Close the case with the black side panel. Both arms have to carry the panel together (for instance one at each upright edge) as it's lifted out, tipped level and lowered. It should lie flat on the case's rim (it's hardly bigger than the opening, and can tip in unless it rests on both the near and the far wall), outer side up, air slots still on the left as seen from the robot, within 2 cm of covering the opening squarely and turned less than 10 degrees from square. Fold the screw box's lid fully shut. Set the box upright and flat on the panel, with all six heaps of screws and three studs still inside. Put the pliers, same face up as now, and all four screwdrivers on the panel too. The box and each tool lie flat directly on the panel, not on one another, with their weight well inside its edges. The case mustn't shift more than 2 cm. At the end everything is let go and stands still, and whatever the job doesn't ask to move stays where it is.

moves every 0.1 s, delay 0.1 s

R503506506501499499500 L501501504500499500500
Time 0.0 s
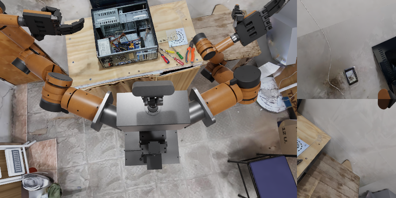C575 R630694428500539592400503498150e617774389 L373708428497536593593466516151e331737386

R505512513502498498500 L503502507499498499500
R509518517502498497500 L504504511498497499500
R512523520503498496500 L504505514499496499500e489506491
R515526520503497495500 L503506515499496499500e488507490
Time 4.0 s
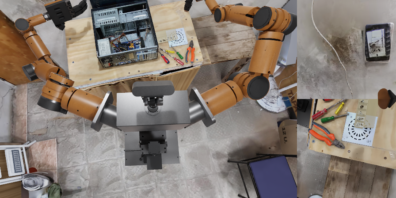C575 R566751490482598491467486407150e628669390 L356755485461545580567454558151e336763378

R460529518 L496513511501496498500
R460530516501500500500 L496514511501496499500
R461531515503500501500 L495514511500495499500
R461533514503500502500 L495514511500496499500
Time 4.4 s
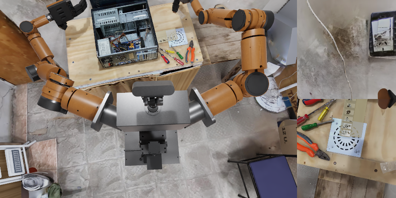C575 R548763498481598494466488407150e611682397 L354761491456544578561451562151e338766378

R460533512503500502500 L496513511500496499500
R461533511504500502500 L496513511500496499500
R462535510504500503500e475552509 L496514511501496499500
R469532508504501503500e481549506 L497512509500496498500
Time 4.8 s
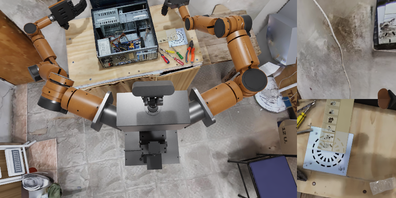C575 R529779504477597501466493406150e596703401 L351768496451544575556450566151e341768378

R476528507504502503500 L498510507500497498500
R484520504503501503500 L498507505
R491515502502501502500 L499505503
R496507502 L500502502
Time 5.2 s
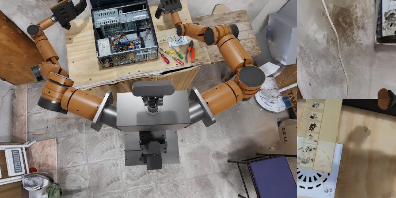C575 R522787506473596507464496407150e590718402 L350771498450545574553449568151e343769378

R498502499
hold
hold
hold
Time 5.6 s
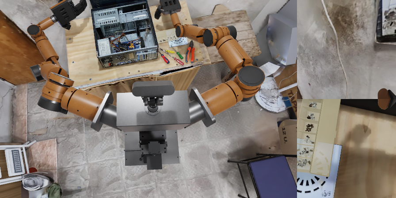C575 R521788506473596507463496407150e589720402 L350772499450545574553449567151e344769379

R501501500 L505500503
L510501505
L512501506
R501501501 L512500506
R502501501 L513500505
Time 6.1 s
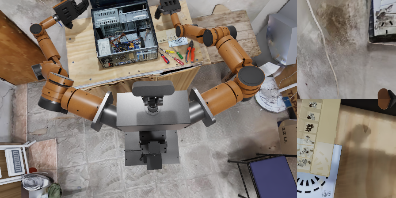C575 R521788506473596507463496407150e589720402 L354772501450545574553449568151e346769380

L514500504
L517500503
L520500503
L521500503
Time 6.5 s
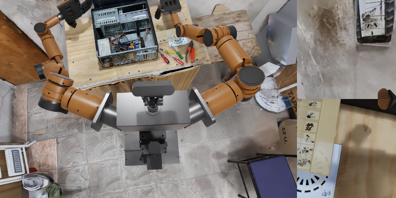C575 R522788507473596507463496407150e589721402 L361772503450545574553449568151e349770381

L521500503
L521500503
L522499503
L520499503
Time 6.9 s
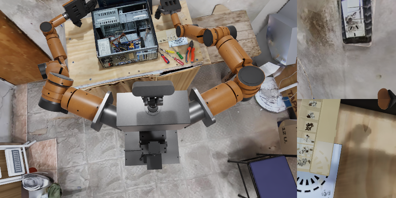C575 R522788507473596507463496407150e589721402 L370772505450545574553449568151e354772381

L517500503
L514500502
L511499501
L508500501
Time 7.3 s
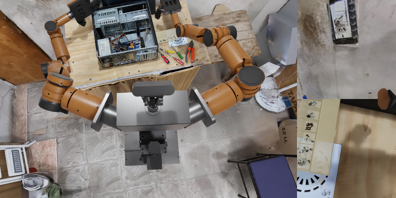C575 R522788507473596507463496407150e590721402 L377772506450545574553449568150e357773382

L507500501
L504500501
hold
hold
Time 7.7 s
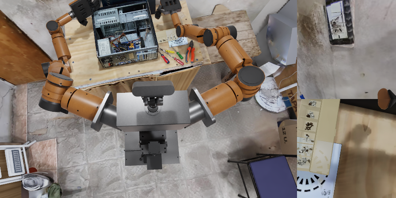C575 R522788507473596507463497407150e590721402 L379772507450545574553449568148e359773382

hold
R500500499 L502499499
R500500499501500500500 L505498499501500500500
R499493499503500500500 L505491499503500501500
R499487499503500501500 L504484498504500501500
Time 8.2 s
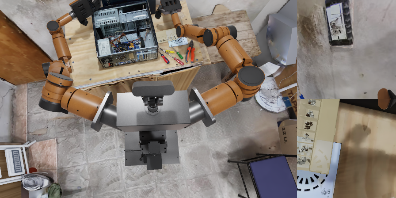C575 R522788507473596509463498407150e590720402 L380771507449544574553448567147e359773382

R499477499503500501500 L503475498
R499469500 L502468498502500500500
R499461500 L500460499
R499456500501500501500 L500457499
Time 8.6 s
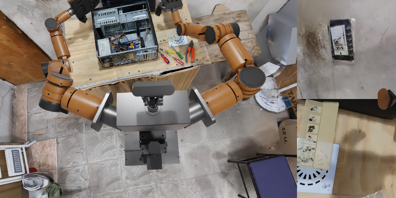C575 R522777507472595512463501407149e591712401 L381759506449541576553446565145e358771383

R499455499 L501455499
R499456498 L501455499
R499455497 L501456498
R499455496499500500500 L501457497499500500500
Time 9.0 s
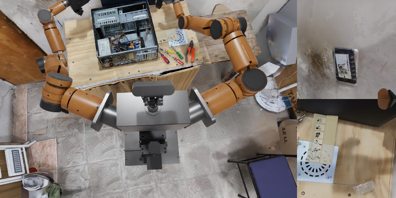C575 R523758506472595513463501407149e593698399 L381740505449541576553446565146e355761388

R499457495498500500500 L501460496
R499460494498500500500e512475493 L501463496499501500500
R499468495e510482495 L501471497
R499475496498499502500 L501476497499500500500
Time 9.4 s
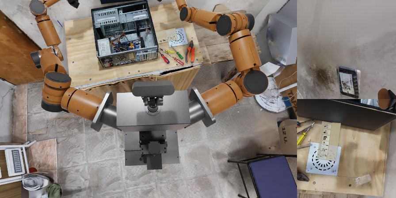C575 R523741504474596510462500407150e597687396 L381724504449543575553447566146e353751393

R499488498 L500488498
R499496499 L500496500
hold
hold
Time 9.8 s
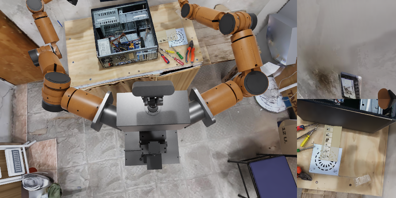C575 R523736503473596509463498407149e599683395 L381719503449543574553448567146e352746394

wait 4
R499497494499500500500 L500498495498500499500
R499494489498500500500 L500497491495500499500
R499493488497500500500 L499495490495500500500
R499494490 L499495491497500500500
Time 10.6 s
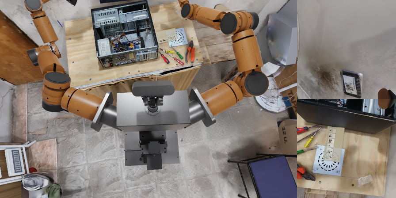C575 R523735500473596507463496407149e599681393 L381718501450548572553451569146e351745394

R498495489498500500500 L500497491496500499500
R499496487497500499500 L500498490494500499500
R498495487497500500500 L499497490495500499500
R498495486498500500500 L499498489495500499500
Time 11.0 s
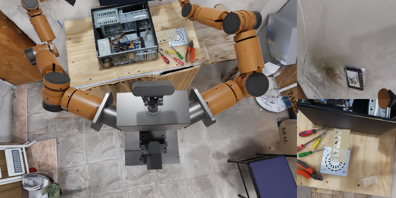C575 R524733495474597503462492408150e600676390 L381717496451554568552455573147e349742394

R498495486498499500500 L499498489495500500500
R498497492 L500498493
R499498492498500500500 L500499493497500499500
R499498487497500500500 L499501489494500499500
